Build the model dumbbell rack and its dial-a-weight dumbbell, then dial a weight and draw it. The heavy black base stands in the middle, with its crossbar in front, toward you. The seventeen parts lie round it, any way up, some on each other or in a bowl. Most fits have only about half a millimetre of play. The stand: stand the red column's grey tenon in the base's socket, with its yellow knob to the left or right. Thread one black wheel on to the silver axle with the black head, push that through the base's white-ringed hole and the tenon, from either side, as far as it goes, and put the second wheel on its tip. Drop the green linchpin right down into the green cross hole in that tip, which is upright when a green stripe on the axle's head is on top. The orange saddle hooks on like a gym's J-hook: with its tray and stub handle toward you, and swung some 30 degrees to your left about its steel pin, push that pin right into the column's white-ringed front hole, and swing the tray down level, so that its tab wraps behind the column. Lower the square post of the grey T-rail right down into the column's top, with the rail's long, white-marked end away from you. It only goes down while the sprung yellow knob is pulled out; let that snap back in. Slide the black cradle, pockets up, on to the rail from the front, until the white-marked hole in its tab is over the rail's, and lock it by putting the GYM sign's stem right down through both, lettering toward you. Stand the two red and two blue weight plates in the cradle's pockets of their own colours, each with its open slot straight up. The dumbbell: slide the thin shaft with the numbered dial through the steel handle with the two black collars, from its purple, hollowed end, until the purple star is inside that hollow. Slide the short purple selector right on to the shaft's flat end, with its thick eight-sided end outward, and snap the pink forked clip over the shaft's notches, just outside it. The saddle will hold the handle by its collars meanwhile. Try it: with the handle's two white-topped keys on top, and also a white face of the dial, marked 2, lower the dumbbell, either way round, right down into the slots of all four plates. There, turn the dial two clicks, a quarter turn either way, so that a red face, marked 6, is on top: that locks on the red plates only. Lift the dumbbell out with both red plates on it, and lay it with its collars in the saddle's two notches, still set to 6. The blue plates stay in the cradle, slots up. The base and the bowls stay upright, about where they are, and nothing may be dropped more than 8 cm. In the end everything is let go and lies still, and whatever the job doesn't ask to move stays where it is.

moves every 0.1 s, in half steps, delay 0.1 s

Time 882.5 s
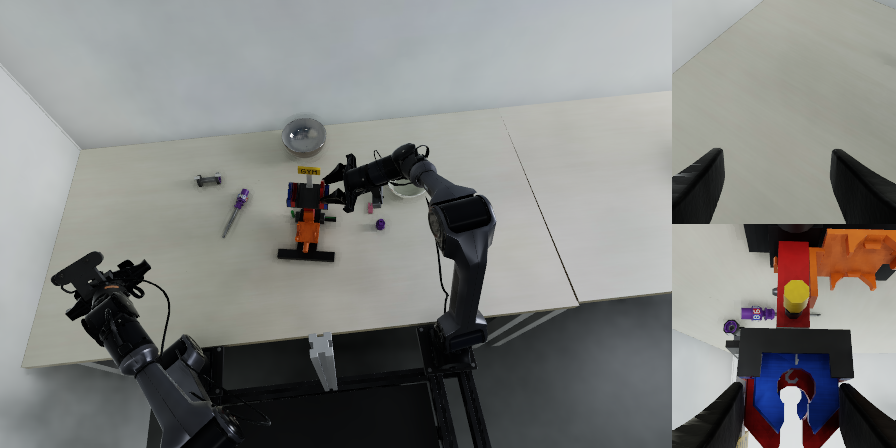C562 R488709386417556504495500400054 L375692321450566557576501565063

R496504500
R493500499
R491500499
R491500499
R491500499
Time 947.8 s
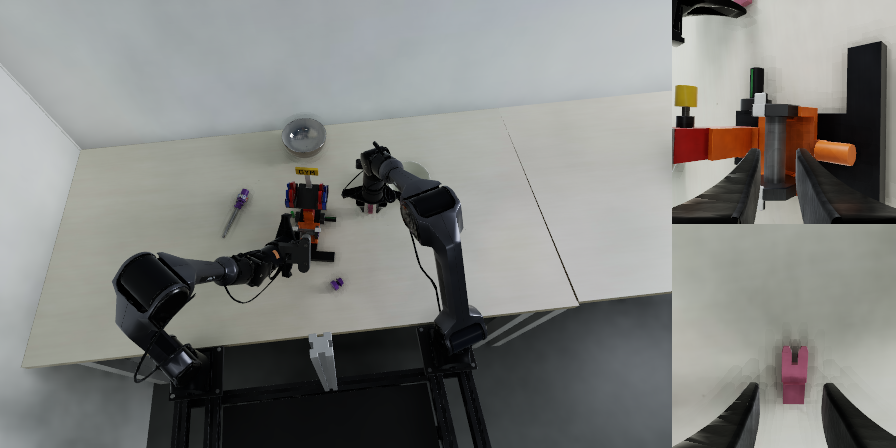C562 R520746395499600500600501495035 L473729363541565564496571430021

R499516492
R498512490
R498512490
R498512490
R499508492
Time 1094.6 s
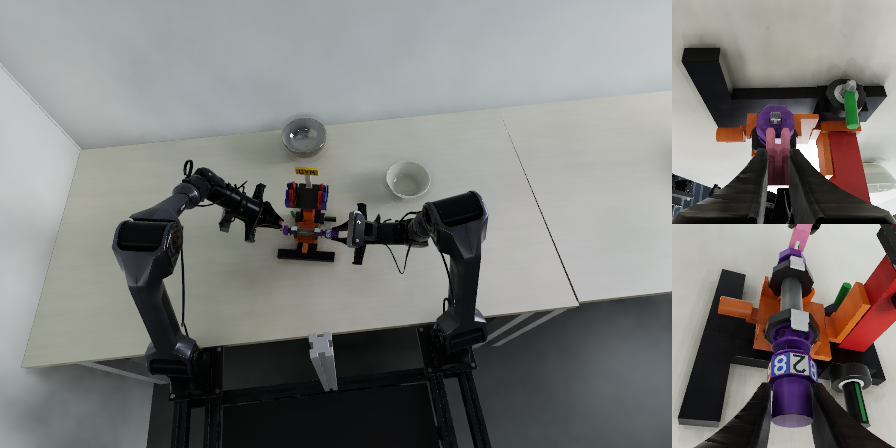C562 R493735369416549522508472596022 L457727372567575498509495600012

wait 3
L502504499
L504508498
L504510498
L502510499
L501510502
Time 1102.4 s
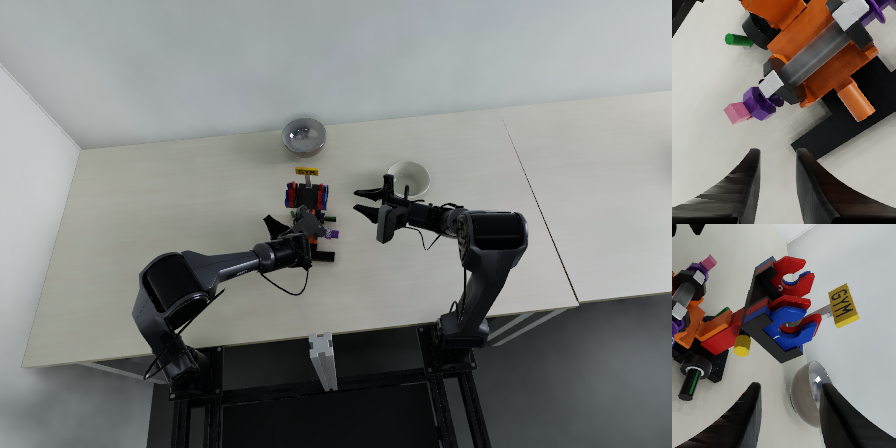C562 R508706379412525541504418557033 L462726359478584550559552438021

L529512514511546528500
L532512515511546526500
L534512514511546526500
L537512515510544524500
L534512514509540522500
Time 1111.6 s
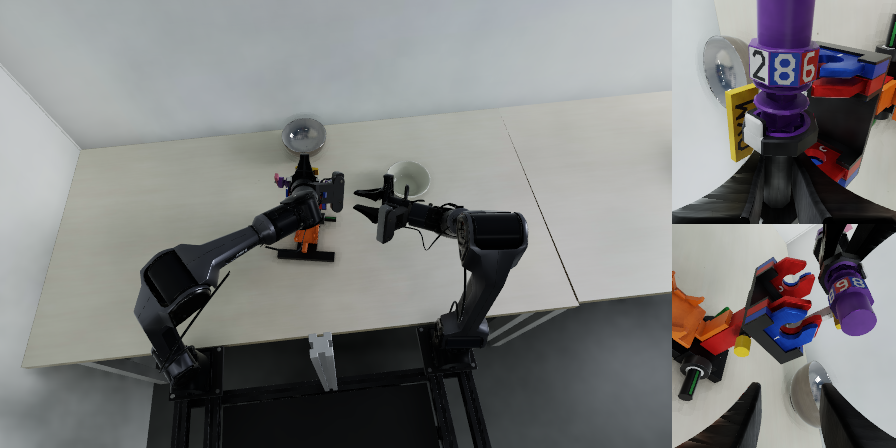C562 R508706379412525541504418557033 L476696384490570570494570429016

L502498516
L501500513
L501504508
L502504506
L504500505
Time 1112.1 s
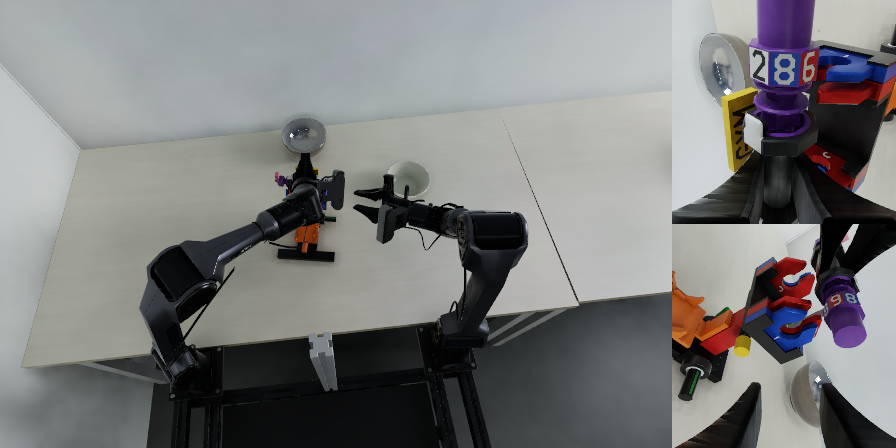C562 R508706379412525541504418557033 L475698386489571570494569428016

L506496504
L503494503
L503494503
L503494503
L503494503
L503494501
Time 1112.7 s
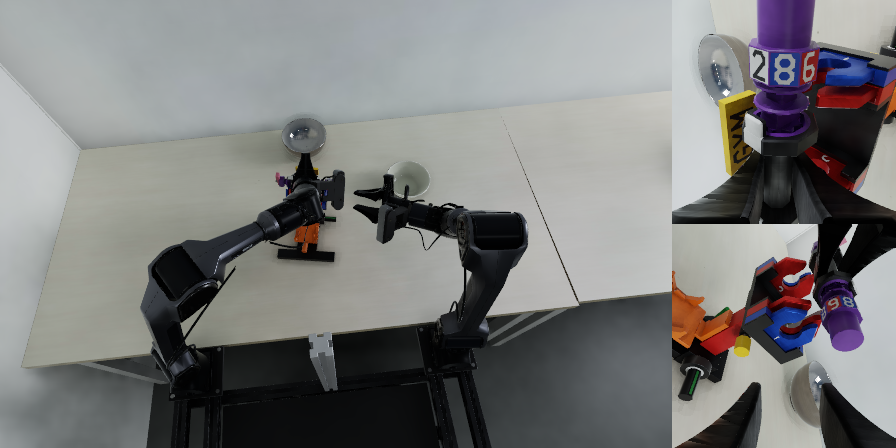C562 R508706379412525541504418557033 L475699386489571570494569428016

L501494502
L500496500
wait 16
L500504500
L500508500
L501510502
L501512502
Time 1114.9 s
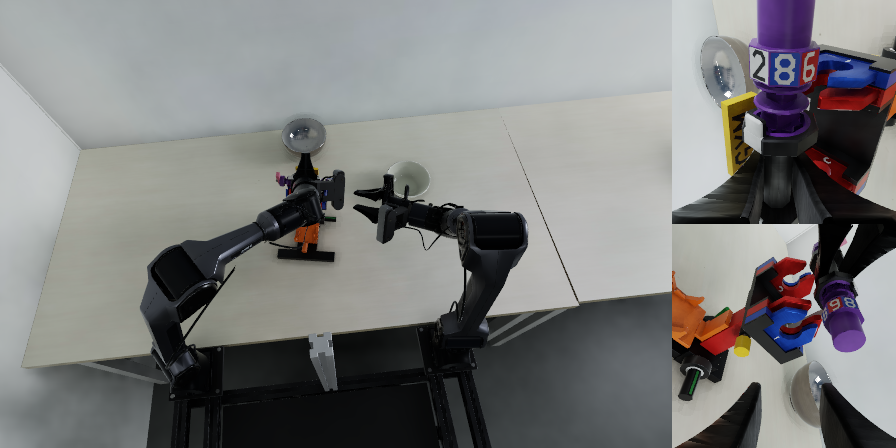C562 R508706379412525541504418557033 L476699387490570570494570429016

L501512502
L501514502
L503516501
L503518501
L501516502
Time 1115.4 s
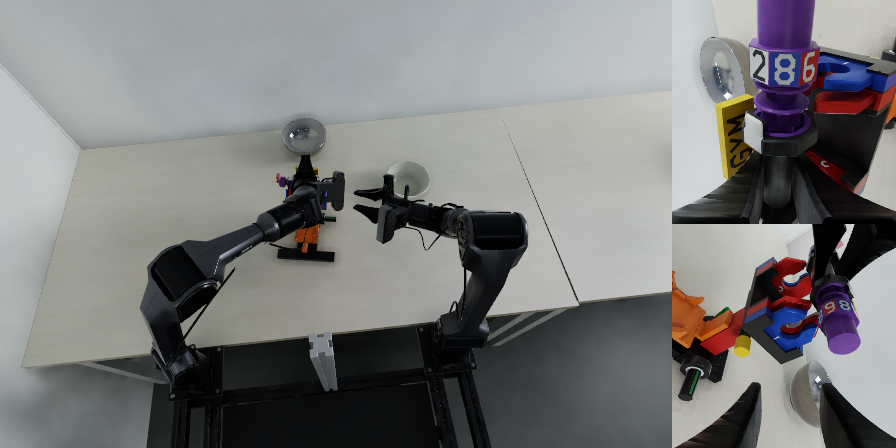C562 R508706379412525541504418557033 L476700387490570571495571429016

L501514502
L501512502
L502512499
L502512499
L500510500
L500508500
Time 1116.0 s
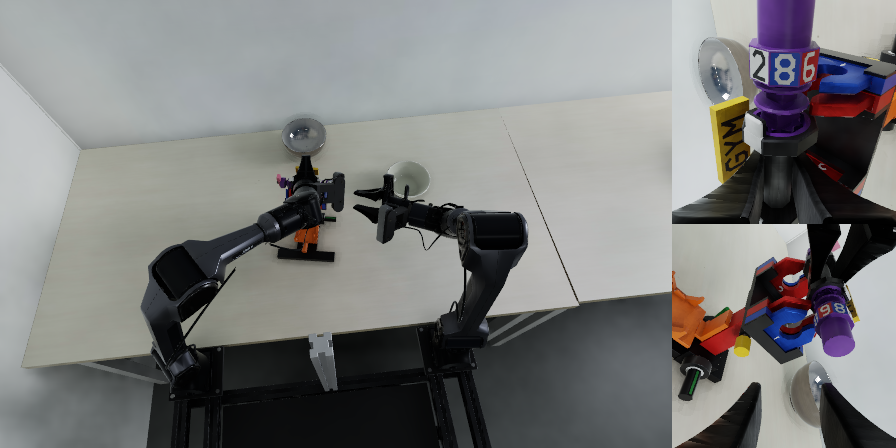C562 R508706379412525541504418557033 L476701387490570571495571429016

hold
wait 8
L500504500
L500510500
L500514500
L501516502
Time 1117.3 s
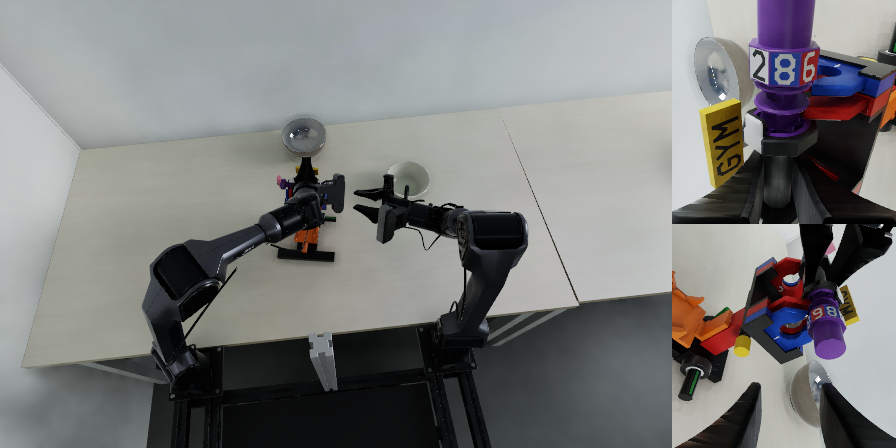C562 R508706379412525541504418557033 L476703387490570570494570429016

L501516502
L500516500
L500516500
L500516500
L500516500
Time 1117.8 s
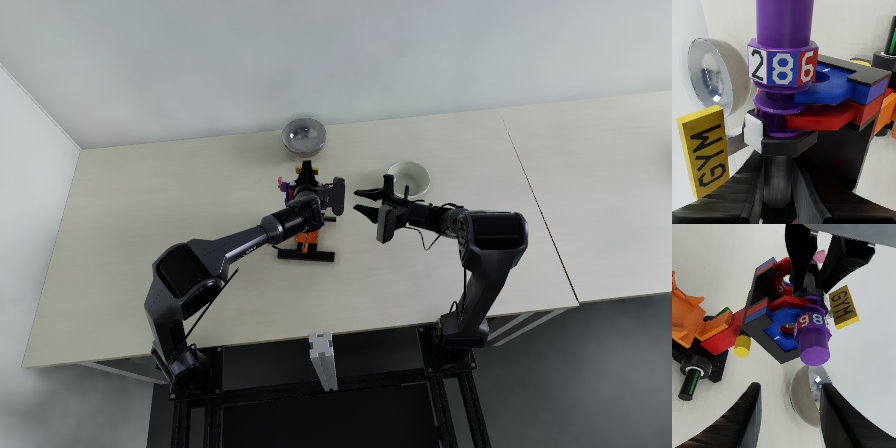C562 R508706379412525541504418557033 L476706387490570570494570429016

L500516500
L501516502
L501516502
L500516500
L500516500
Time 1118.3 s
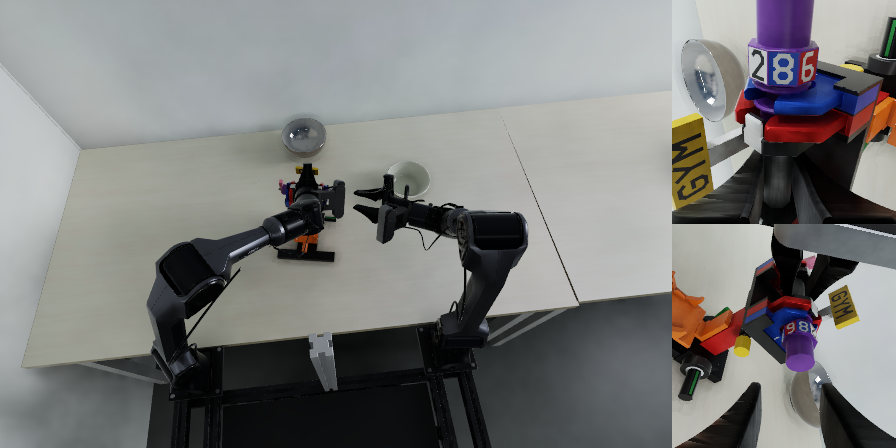C562 R508706379412525541504418557033 L476709387490570571494570429016

L500512500
L500506500
hold
hold
hold
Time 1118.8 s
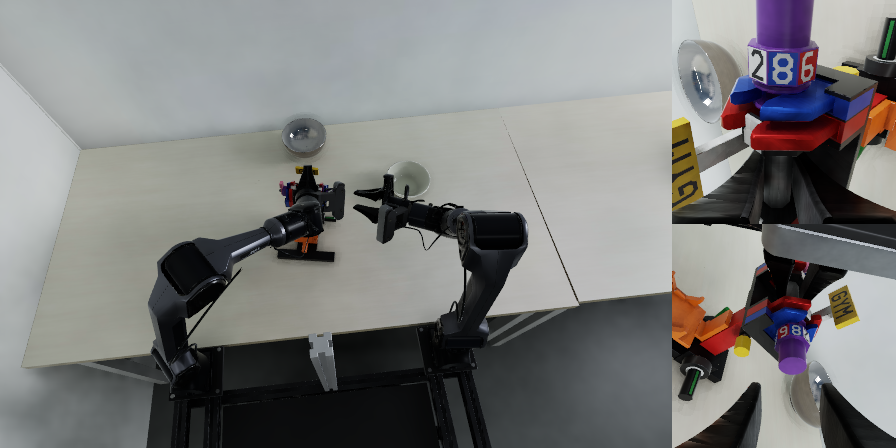C562 R508706379412525541504418557033 L476710387490570571494570429016

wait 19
R493500503503500501500
R487500505504502500500
R483504505
R478508505504502498500
R480512504503502497500
R481518506502502495500
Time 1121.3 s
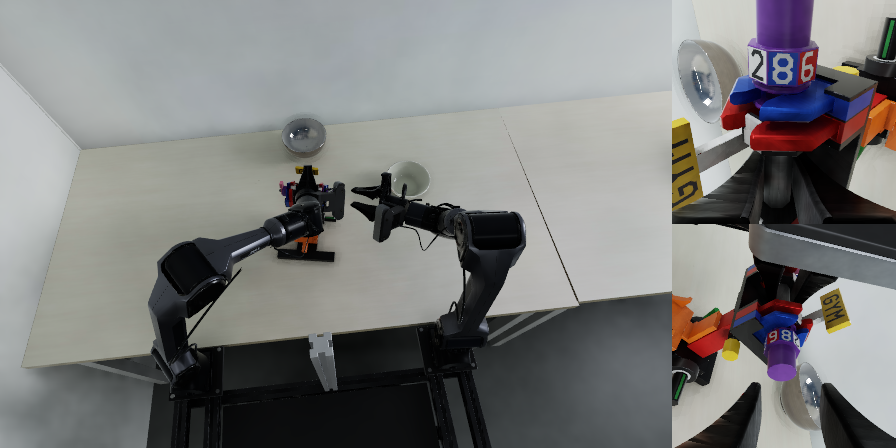C562 R505705380412521543506415553033 L476710387490570571494570429016

R487520505500502494500
R493522505497502493500
R500522504495502493500
R502522504495502493500
R502522504495502493500
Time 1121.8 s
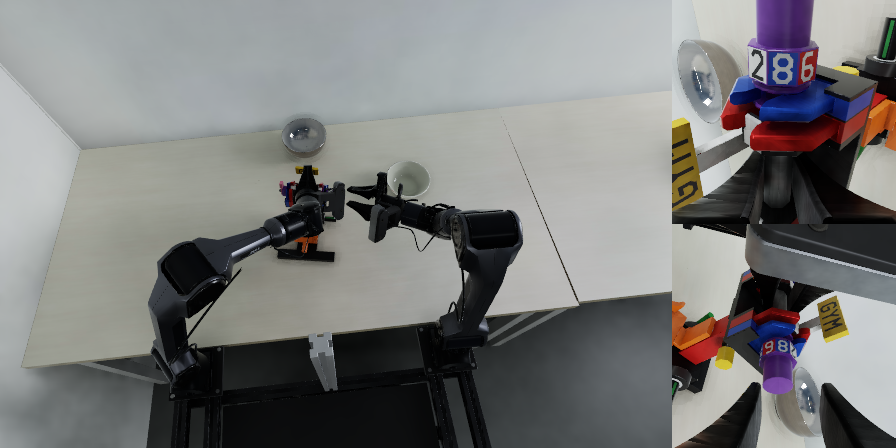C562 R504704380412520544506415552033 L476710387490570571494570429016

R502522504497502493500
R502520504497502493500
R502518504497502493500
R504516505497504493500
R505516507497504493500
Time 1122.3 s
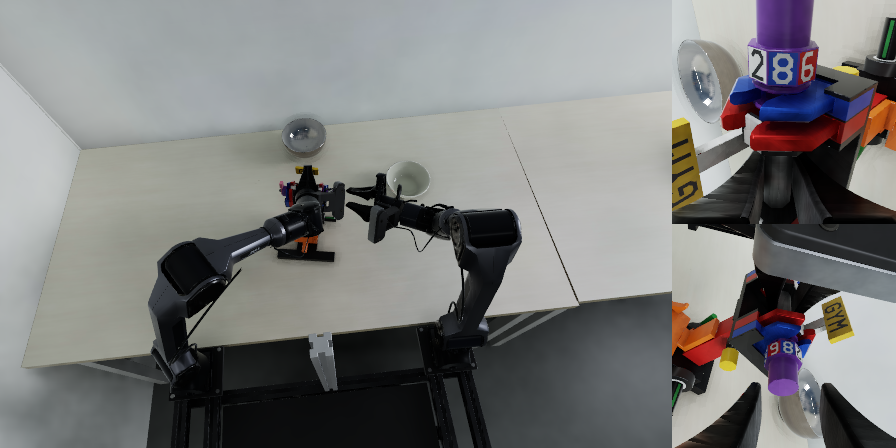C562 R503705380412521543506415553033 L476710387490570571494570429016

R507516506497504493500
R507516506497504493500
R507516506497504493500
R507516506497504493500
R507516506497504493500
R507516506497504493500
R507516506497504493500
R506514504498502494500
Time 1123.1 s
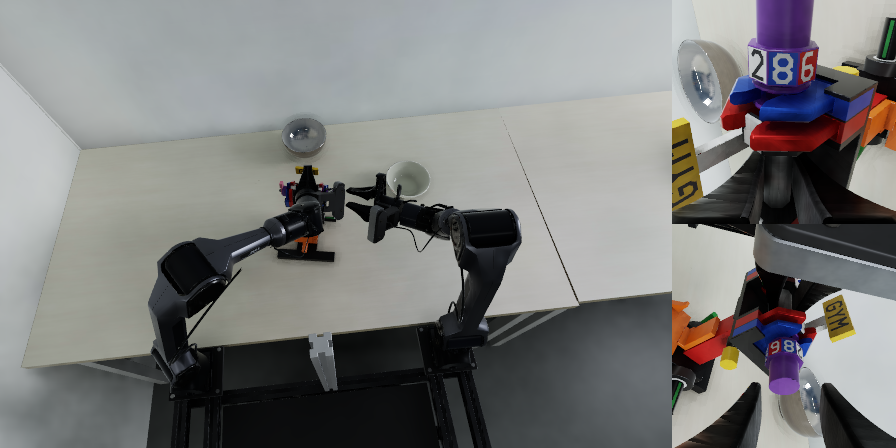C562 R503706380413522544505415553033 L476710387490570571494570429016

R503508503
hold
hold
hold
hold
